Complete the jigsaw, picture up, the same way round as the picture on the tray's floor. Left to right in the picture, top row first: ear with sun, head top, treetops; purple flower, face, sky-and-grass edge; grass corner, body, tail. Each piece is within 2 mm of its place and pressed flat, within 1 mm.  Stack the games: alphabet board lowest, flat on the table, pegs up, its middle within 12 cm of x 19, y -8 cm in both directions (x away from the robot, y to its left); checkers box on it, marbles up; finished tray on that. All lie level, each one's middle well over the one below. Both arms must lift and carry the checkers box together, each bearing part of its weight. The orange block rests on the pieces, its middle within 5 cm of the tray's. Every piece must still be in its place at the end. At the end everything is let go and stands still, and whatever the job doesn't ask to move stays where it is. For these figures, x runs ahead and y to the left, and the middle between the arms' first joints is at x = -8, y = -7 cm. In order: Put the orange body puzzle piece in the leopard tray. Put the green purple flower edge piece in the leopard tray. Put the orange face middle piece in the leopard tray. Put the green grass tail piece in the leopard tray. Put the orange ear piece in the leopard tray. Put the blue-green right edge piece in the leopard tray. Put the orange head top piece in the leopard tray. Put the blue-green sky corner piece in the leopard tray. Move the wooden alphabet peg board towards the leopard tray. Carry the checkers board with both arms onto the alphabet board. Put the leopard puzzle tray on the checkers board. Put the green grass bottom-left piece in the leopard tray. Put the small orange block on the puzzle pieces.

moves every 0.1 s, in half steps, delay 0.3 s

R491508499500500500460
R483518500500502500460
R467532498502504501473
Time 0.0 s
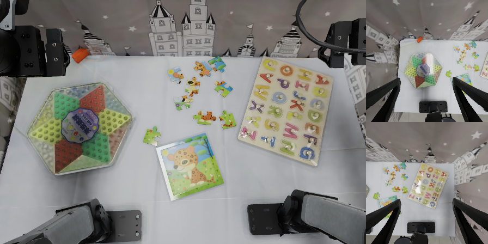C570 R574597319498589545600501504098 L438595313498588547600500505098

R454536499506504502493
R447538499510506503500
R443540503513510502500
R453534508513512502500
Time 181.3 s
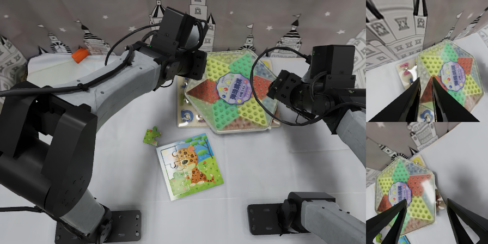C570 R565645324497585553587528460076 L511645345544575548587476457024

R499434492 L494532412488526513500
R511440481495500496500 L493528414489526512500
R523442472492502494500 L492528408489528512500
R533426472494502491500 L488530390489532515500
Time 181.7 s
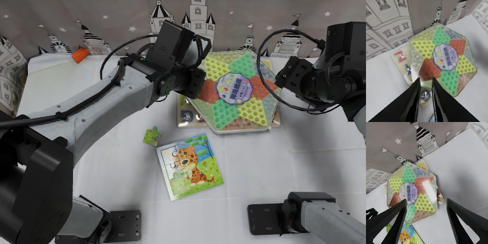C570 R565632324497585552587528460076 L510645331545579541582481446024

R526436482499500492500 L492526413490526510500
R539462469497500488500 L490526414490526510500
R553484457492500484500 L488530410489526512500
R571486450491502481500 L488534390488530516500
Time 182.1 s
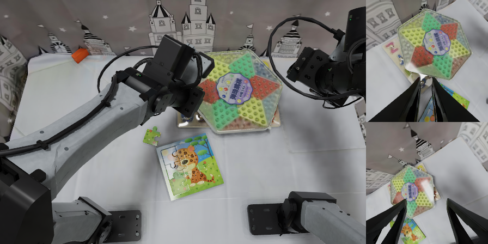C570 R568623322500586551587525458076 L509645319546582535576485436024

R550484465494498484500 L489530413489524512500
R549488466496496482500 L485530415491524513500
R555490465496496482500 L480532412491524516500
R572492458495498479500 L480532394492528519500
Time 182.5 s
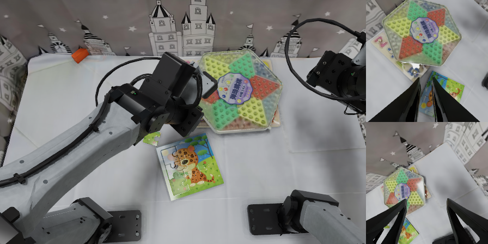C570 R577620316507587549587518454076 L509645308546584529567488427023

R549494469497496483500 L482528418493520517500
R540510472493492485500 L477530422493520517500
R537522473493492485500 L474536417493520520500
R549530469493496485500 L472536398494524523500
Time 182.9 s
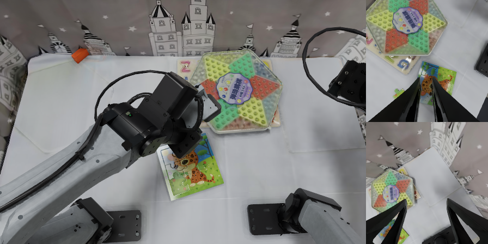C570 R588618310516586547587510451076 L508644295547585524557491419023

R534518483498494489500 L476532421494518518500
R520518500501492491500 L474534427494516518500
R506526512504492495500 L470542422495516521500
R505538511504494498500 L469544406495520524500
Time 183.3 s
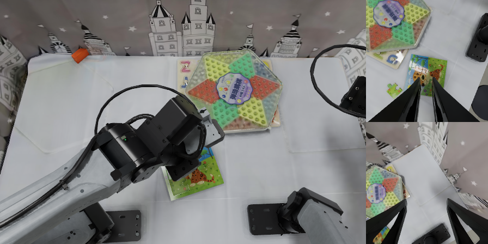C570 R595622303522587543587502451076 L508644283546587519546495412023

R505526511504496498500 L472538430496512519500
R506516516507496497500 L471558452496506519500
R504508518510496497500 L471578465497502518500
R501512516508498499500 L475586462496502516500
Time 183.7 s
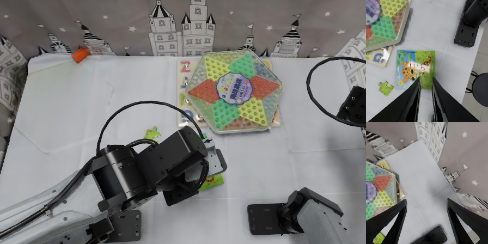C570 R596628302523588542588499452076 L507645271544589514534498406023

R501506513506498499500 L486560475497500510500
R499498514506498499500 L496546492499496504500
R499494514506498499500 L499546502499494502500
R501496513 L493554500498494503500
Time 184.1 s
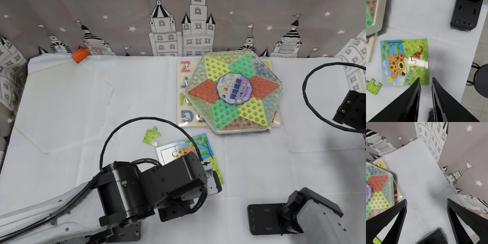C570 R596632302524587542588499453076 L503654264538592511529500404023

R500496510 L491554499496494505500
R497496510 L494544498496496505500
R499498509 L496536499496496505500
R498498506 L494534498498496506500
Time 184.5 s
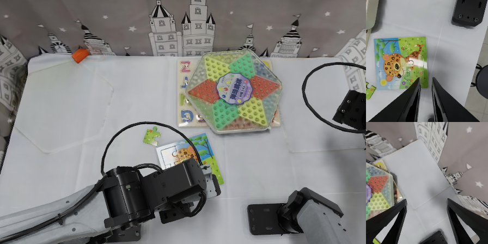C570 R597632302524587543588499453076 L504658263539591512529500404023

R499500504 L490538497498496506500
R498500503 L488542496497496508500
L486544495497496508500
L488536496495496506500
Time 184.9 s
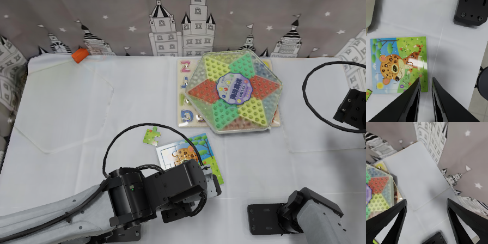C570 R597631303525586544588499453076 L505661264540591512529500404023

L488530496495496506500
L486526495495496506500
L486526492495496506500
L486526492495498506500
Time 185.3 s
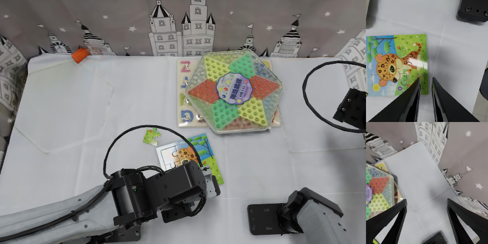C570 R597631303525586545588499453076 L504663264540591513529500404023

L485526494494496508500
L486522495495496506500
L494512495
L497506498
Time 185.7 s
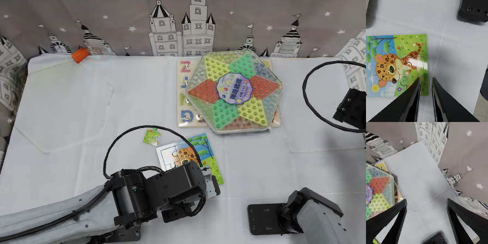C570 R597631303524586545588499453076 L504664264539591512530500404023

hold
hold
hold
hold
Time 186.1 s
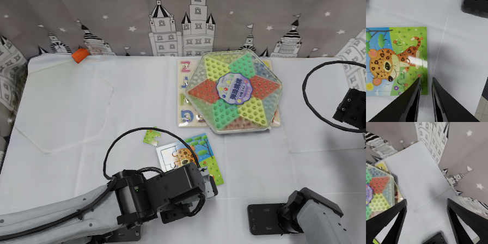C570 R597631303524586545588499453076 L503666263537592512531499405023

L498504499499500504500
L499508502497500508500
L499510504497500510500
L503506507497500508500
L509498509499500504500
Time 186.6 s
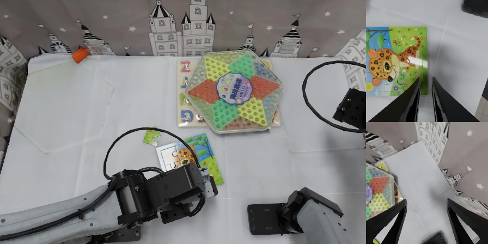C570 R597631304524586545588499453076 L503667263536593511531499405023

L513492512499498504500
L512494511
L509496509
L505498506
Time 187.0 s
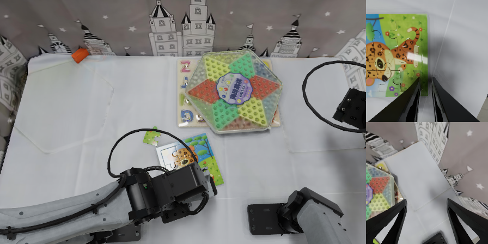C570 R597631304524586545588499453076 L501670263530595509532499405023

L505500506
L505500506
L505498506
L505498506
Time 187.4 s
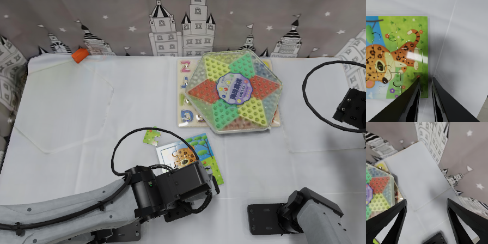C570 R597631304524586545588499453076 L502670263529595509532499405023

L505498506
L504498505
L504498505
L504498505
L505498506
L505498506500500500495
L505498506500500500495
L504498505500500500495
L505498504500500500495
L505498504500500500495
L504498501500502500495
L504498501499502502495
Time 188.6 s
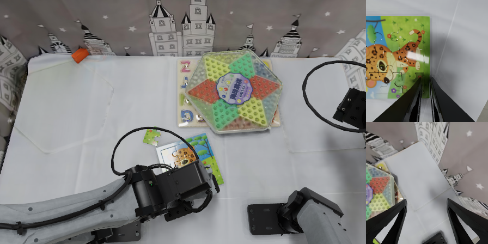C570 R597631304524586545588499453076 L502670264528595510533500405017

L503498502499500502495
L503500502499500502495
L502500501500500500495
L500500503500500500495
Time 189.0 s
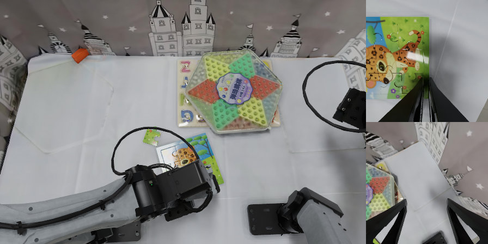C570 R597631304524586545588499453076 L503670264529595509532499405011

L500500503500500500495
L500500503500500500508
hold
hold
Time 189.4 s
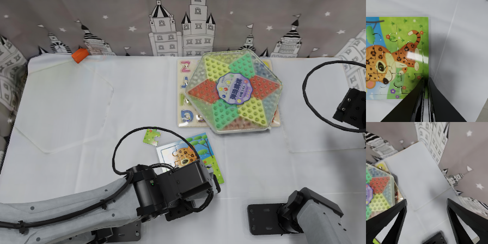C570 R597631304524586545588499453076 L503670264529595509532499405009

hold
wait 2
L499490502500500500490
L498480499
L497460498
